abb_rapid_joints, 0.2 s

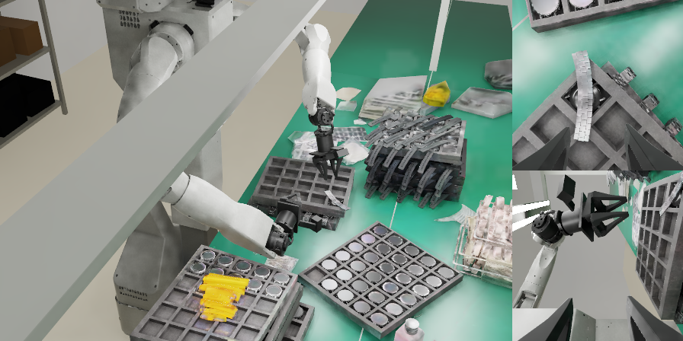R joints -54 -69 92 86 -111 -47 63, 477 -254 243, 1 100 0, 0 0 -100, 43. L joints 68 39 -96 -106 106 43 -41, 527 -3 188, 29 -27 -92, -66 -75 1, 43. Torso joints -223. Base. Camera 848 -1642 1337, -28 78 -56, 94 34 0
T_ROB_R: MoveAbsJ [-53.6,-68.5,92.4,86.1,-111.3,-47.4,63.1], vmax, fine, tool0;
T_ROB_R: g_MoveTo 43.2;
T_ROB_L: MoveAbsJ [68.1,39.3,-96.0,-106.4,105.8,43.1,-40.7], vmax, fine, tool0;
T_ROB_L: g_MoveTo 43.2;
Set_torso [-223.0];
Set_base [0.0,0.0,0.0];

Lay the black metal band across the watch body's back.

T_ROB_R: g_MoveTo 43.8;
T_ROB_L: MoveAbsJ [68.3,39.3,-96.0,-106.4,105.7,43.1,-40.7], vmax, fine, tool0;
T_ROB_L: g_MoveTo 44.4;
Set_base [-0.2,-0.1,0.0];
